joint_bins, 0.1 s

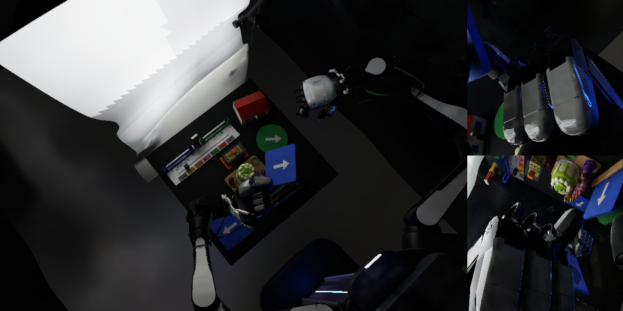R joints -2 -37 76 -107 57 38, 400 -258 197, -43 51 -74, -70 -71 -8, 25, tips 40 97 67, 43 46 72, 23 74 5, 38 72 -9, 49 71 -26. L joints 28 -74 86 -72 73 -10, 337 -11 210, 27 -89 38, -50 -46 -73, 6, tips 34 -88 71, 34 -55 72, 17 -76 7, 31 -76 -4, 42 -79 -24. Camera 215 248 1392, 21 -19 -96, -68 -74 0

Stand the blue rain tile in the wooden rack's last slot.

121 127 130 133 127 124 82 128 128 128 128 128 128 128 128 128 128 128 128 128 128 128 126 129 127 131 126 128 0 128 128 128 128 128 128 128 128 128 128 128 128 128 128 128
